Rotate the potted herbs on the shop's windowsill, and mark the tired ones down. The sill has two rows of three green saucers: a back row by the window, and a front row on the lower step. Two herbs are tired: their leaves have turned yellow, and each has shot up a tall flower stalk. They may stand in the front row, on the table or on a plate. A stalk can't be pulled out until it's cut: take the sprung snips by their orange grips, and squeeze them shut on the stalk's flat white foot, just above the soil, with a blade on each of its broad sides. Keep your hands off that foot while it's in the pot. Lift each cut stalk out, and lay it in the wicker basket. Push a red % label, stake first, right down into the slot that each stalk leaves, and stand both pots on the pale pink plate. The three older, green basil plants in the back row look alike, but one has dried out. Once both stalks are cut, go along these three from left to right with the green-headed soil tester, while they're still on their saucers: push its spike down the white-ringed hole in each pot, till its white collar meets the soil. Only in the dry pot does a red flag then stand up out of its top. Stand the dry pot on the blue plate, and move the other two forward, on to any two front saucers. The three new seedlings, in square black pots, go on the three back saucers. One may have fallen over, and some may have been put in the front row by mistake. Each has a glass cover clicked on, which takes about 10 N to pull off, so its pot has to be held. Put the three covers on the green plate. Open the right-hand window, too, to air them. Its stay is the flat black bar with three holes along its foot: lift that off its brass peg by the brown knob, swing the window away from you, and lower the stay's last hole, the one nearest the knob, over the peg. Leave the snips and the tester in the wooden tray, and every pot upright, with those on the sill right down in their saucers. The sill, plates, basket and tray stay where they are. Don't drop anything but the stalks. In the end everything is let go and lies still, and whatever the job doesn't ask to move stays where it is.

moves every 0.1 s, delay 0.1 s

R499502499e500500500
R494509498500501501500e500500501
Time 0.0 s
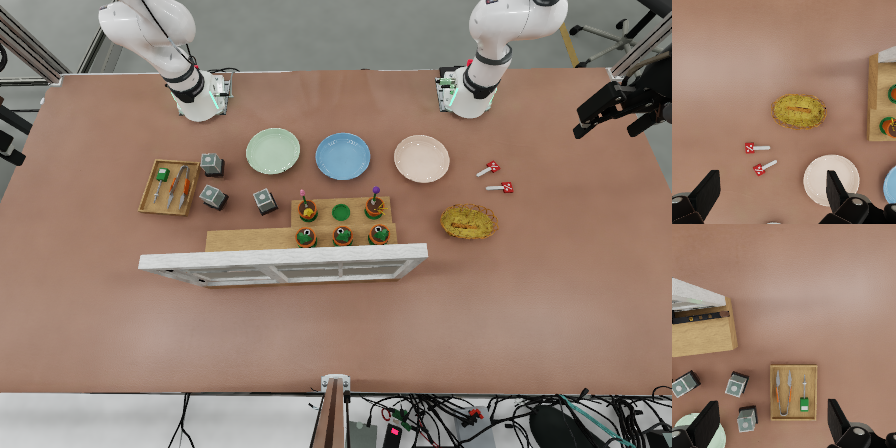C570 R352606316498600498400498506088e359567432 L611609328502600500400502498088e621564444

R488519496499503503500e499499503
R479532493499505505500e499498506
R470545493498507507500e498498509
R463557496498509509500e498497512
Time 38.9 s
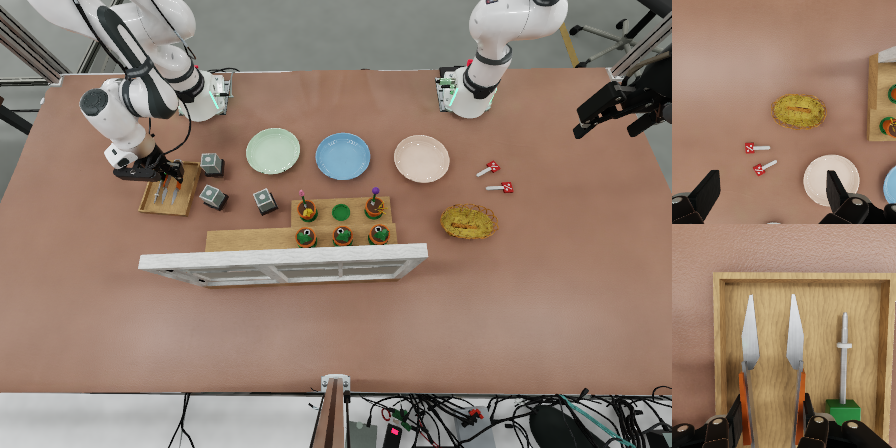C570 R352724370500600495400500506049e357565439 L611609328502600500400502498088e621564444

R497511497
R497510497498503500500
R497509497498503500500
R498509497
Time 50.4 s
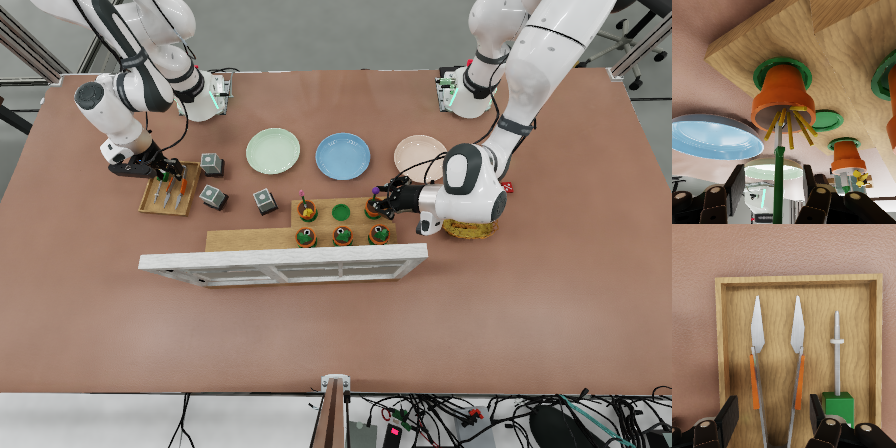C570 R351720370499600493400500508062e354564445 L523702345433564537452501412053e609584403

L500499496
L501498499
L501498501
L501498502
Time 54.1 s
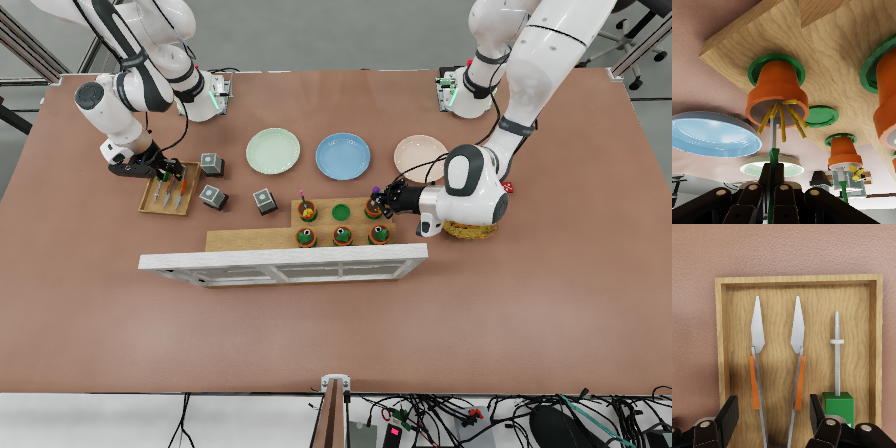C570 R351720370499600493400500508062e354564445 L523700343432564537452500413007e609584403

L501473501
L503470502
L505470502500499497493
L518473500499498492493
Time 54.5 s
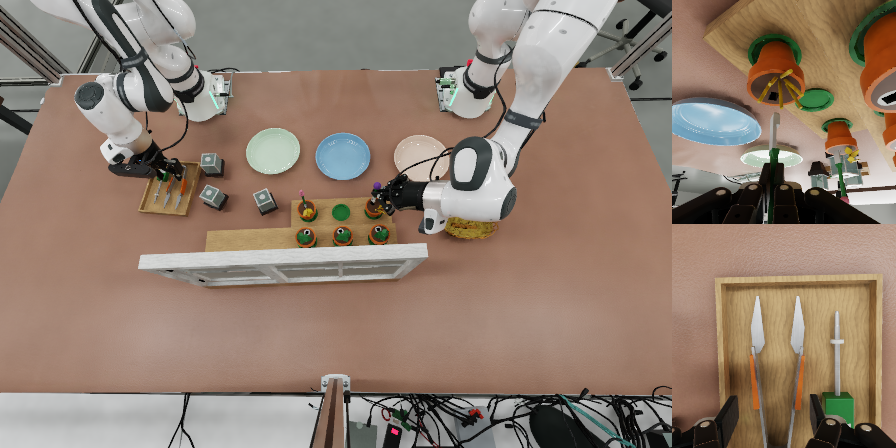C570 R351720370499600493400500508062e354564445 L522692343432563537452499412007e610581407

L531477499498497487493
L541478498497496483493
L534484499498497486493
L535487500498497486493
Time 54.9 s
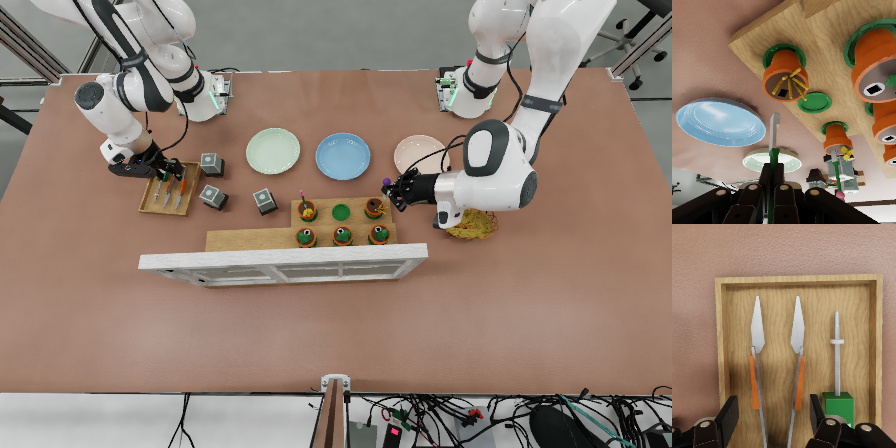C570 R351720370499600493400500508062e354564445 L530684341437570533454502411007e612576414

L538492499497497485493
L544494497497496483493
L535495497497497486493
L536496497497496485493
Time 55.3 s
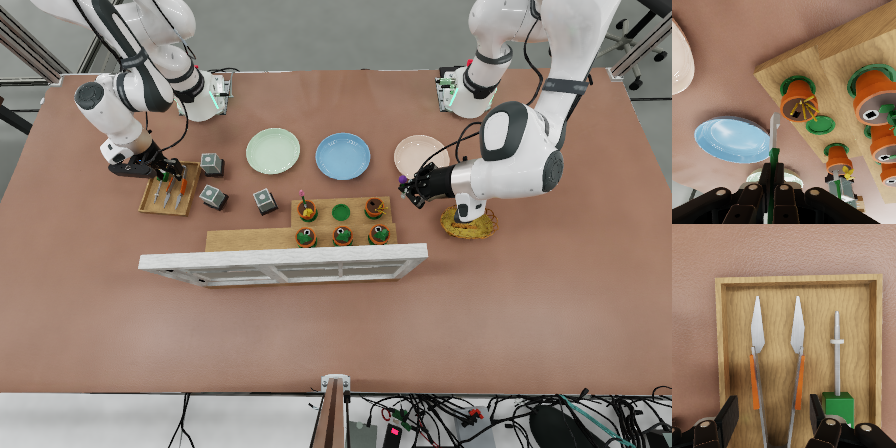C570 R351720370499600493400500508062e354564445 L542680340446579529458505409007e614572420

L539499497497496484493
L545500495496496483493
L535500495497497486493
L536503494496496486493
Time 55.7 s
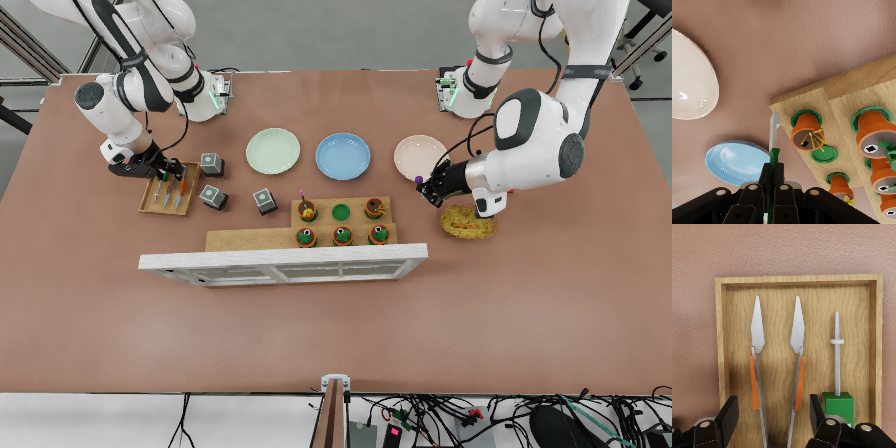C570 R351720370499600493400500508062e354564445 L554679339457587525462508408007e616570425

L538507494496496485493
L543511492495496483493
L534509492495496486493
L533512490494496486493
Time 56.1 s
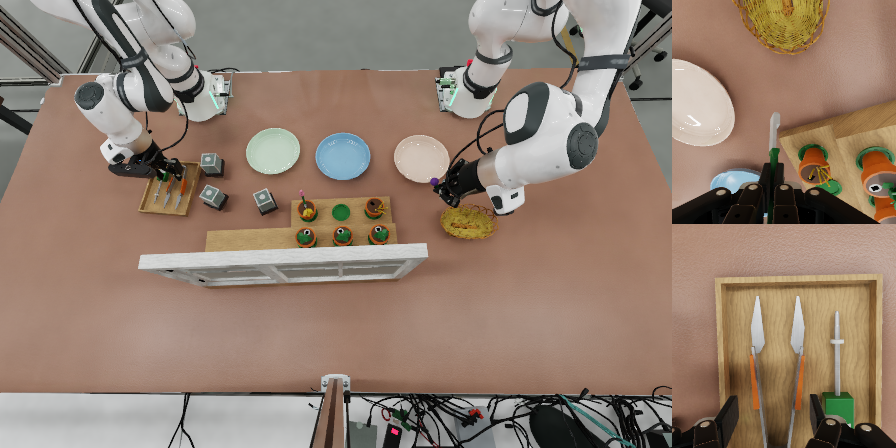C570 R351720370499600493400500508062e354564445 L566681339469592523466512407007e617569428

L535516489494496485493
L540520488493495483493
L531516490494496487493
L530519490494496487493
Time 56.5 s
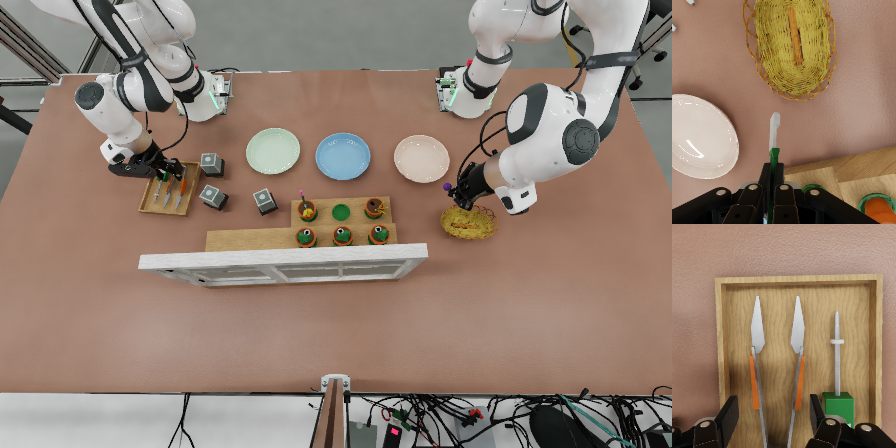C570 R351720370499600493400500508062e354564445 L577685337482596519471513405007e617568429

L531522489493497485493
L535526488493496483493
L526522489494497487493
L523526488494497487493
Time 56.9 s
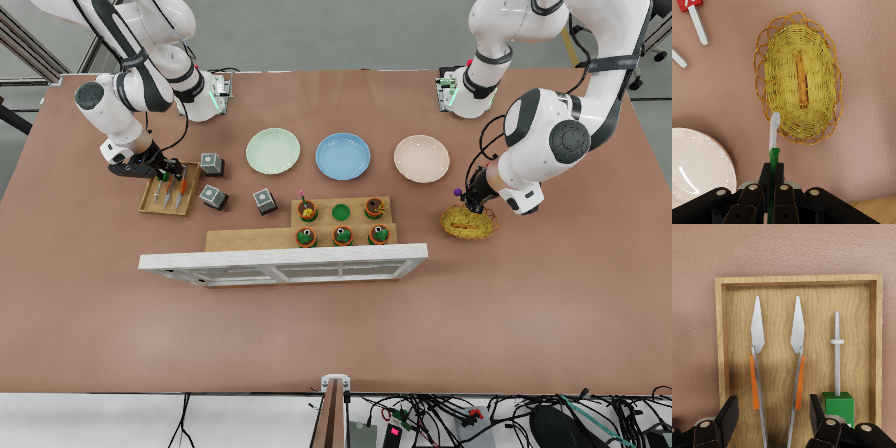C570 R351720370499600493400500508062e354564445 L588691337495599515477513404007e618568428

L524531486494497486493
L526538485493497484493
L517533485494498488493
L514536485495498488493
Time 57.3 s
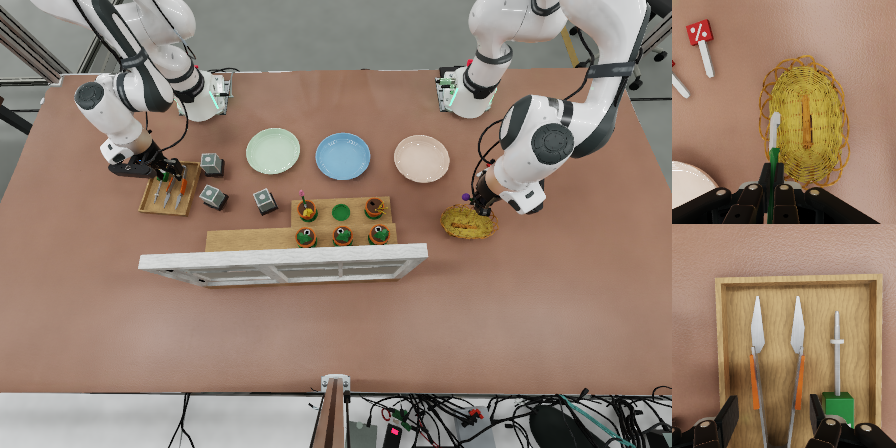C570 R351720370499600493400500508062e354564445 L597698336508599511482513402007e618569427

L513536484495498488493
L508529484495499490493
L501531485496500494493
L497531486496501496493
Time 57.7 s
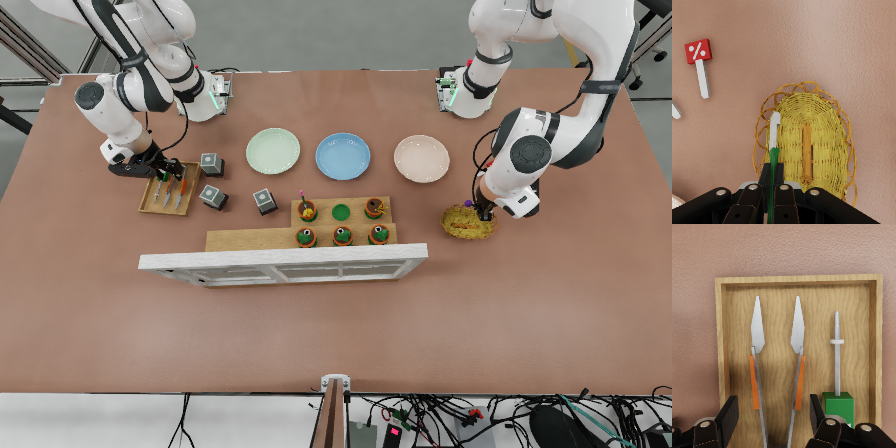C570 R351720370499600493400500508062e354564445 L603706335518598510486512402007e617571422

L496529487496501497493
L495528488497501498493
L494525488497501498493
L494522488497501499493
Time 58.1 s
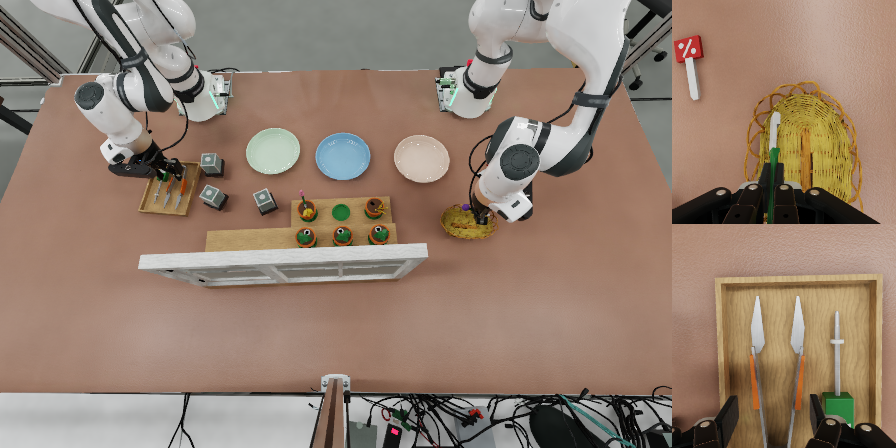C570 R351720370499600493400500508062e354564445 L604713335520598509487512402007e616573418

L494520487497501499493
L493519487497502499493
L493518487496502498493
L493515487496502498493
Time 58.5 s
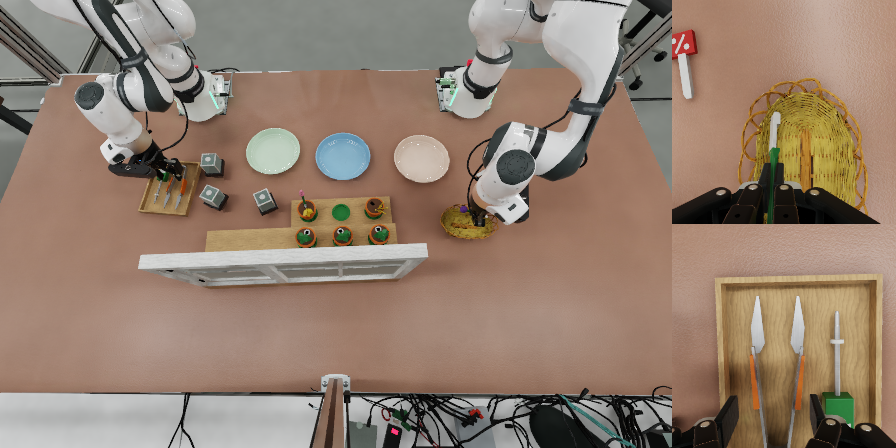C570 R351720370499600493400500508062e354564445 L604716335520598510487512402007e615574416

L493515488497501499493
L493514489497501499493
L494513488497501499493
L493511488497502499493
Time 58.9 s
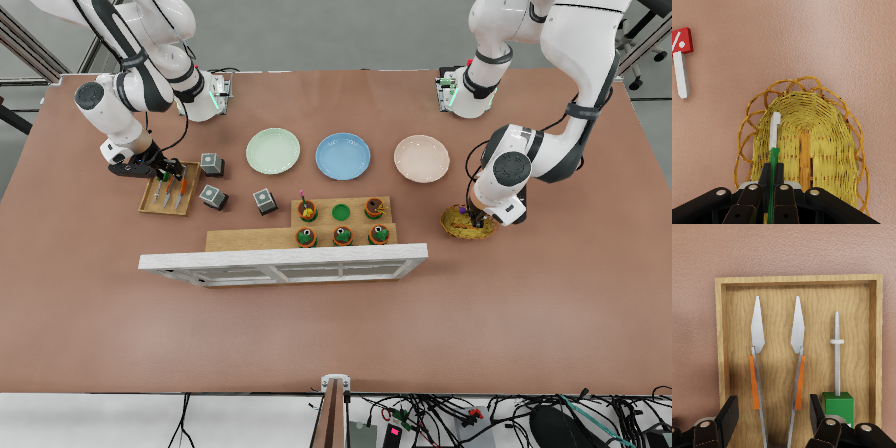C570 R351720370499600493400500508062e354564445 L604718335520597509487512402007e615575415

L493510488497502499519
L493509488497502499519
L493509488497502499519
L493509488497502499510
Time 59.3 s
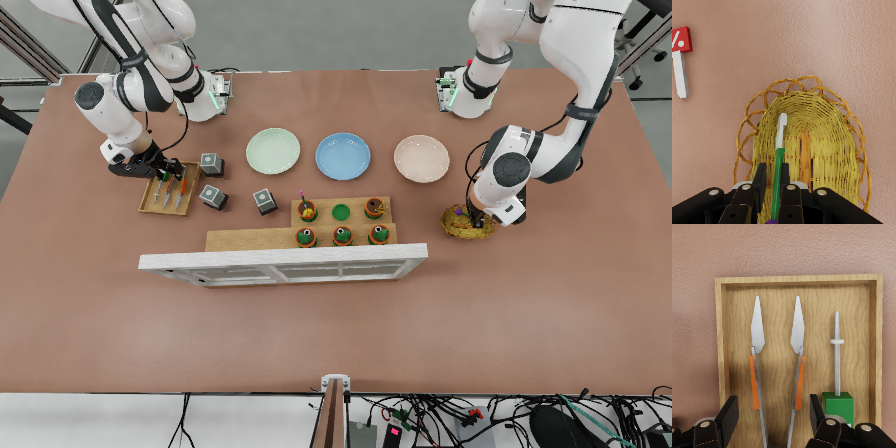C570 R351720370499600493400500508062e354564445 L604719335521597509487512402021e615575414

L494508489497501499500
L495506491
L498503494
L500500496
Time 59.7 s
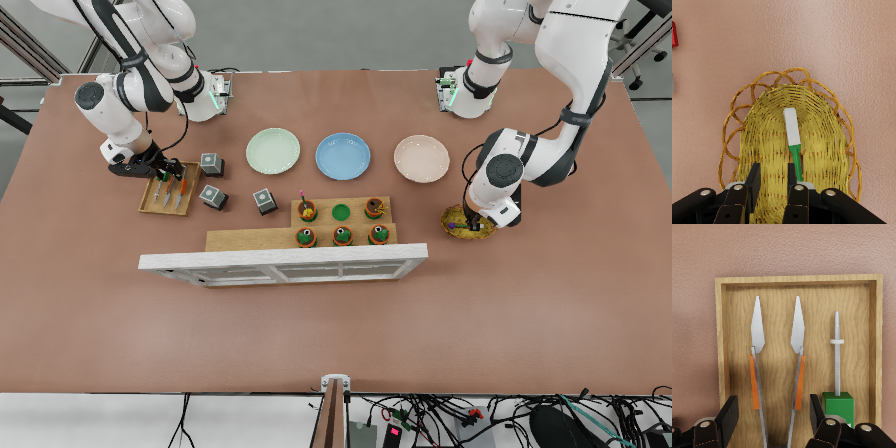C570 R351720370499600493400500508062e354564445 L602721333521597506486509401026e614576413

L501499498
L501498500
L501498501
L500498502
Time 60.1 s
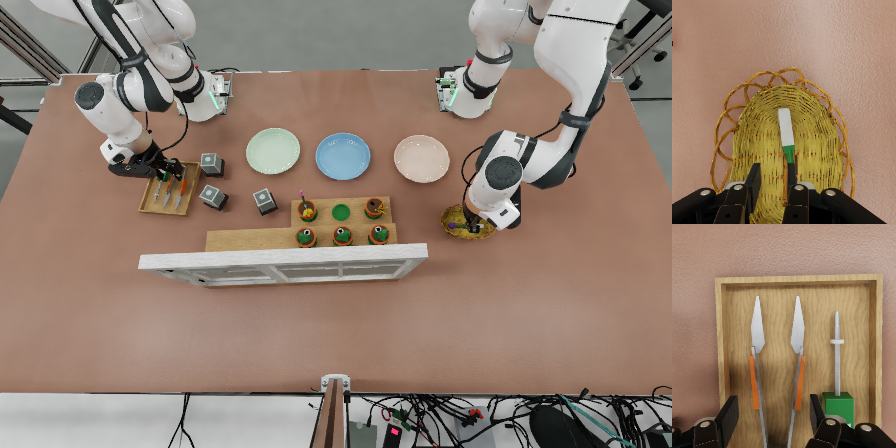C570 R351720370499600493400500508062e354564445 L602721332521597506486509401026e614577412

L500498502
L500498502
L500498502
L500498502
L500498502
L500498502
L500498502
L500498502
L500498502
L500498502
L500498502
L500499502
L501499502
L501500503
L500500502
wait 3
L499493500
L498485500
L497477500
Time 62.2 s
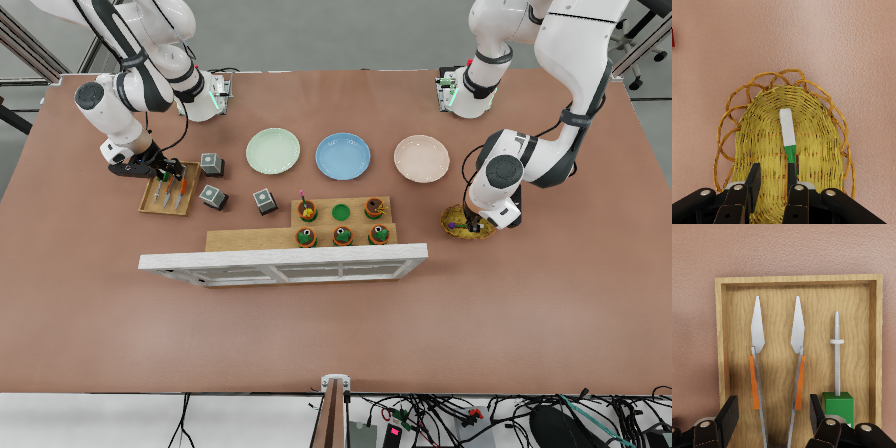C570 R351720370499600493400500508062e354564445 L602720332522597506486509401026e614576413

L496470500
L495467500
L494467500
L485472500500505503500
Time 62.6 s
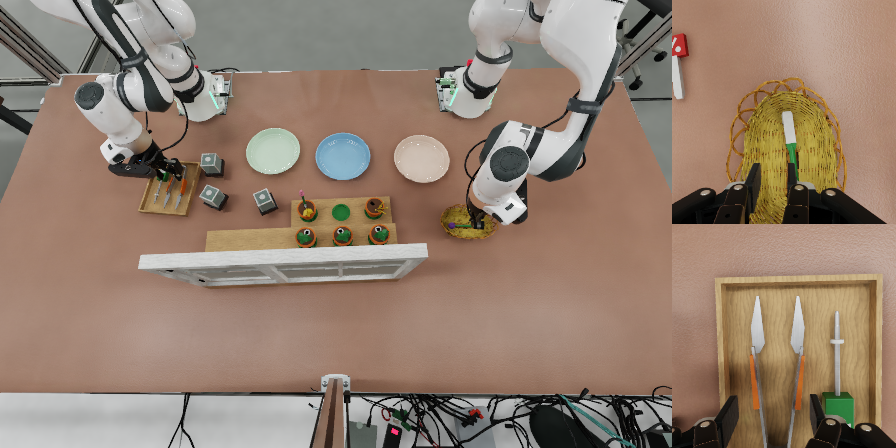C570 R351720370499600493400500508062e354564445 L602712332523597505487508401026e615574417

L476477501500510504500
L465485504499518506500
L457492507499523507500
L453496508497526508505
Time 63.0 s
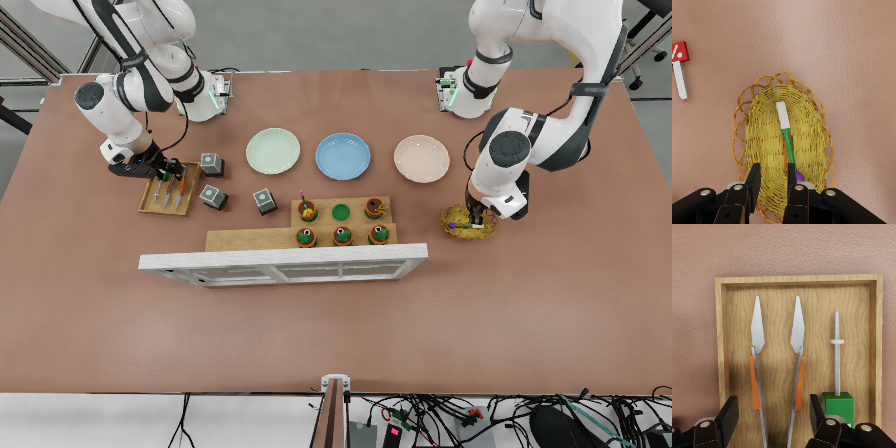C570 R351720370499600493400500508062e354564445 L596705332522598501476506403026e615571423

L451498507496527508505
L452498506495527508507
L453497506495528507500
L454496505494528507500
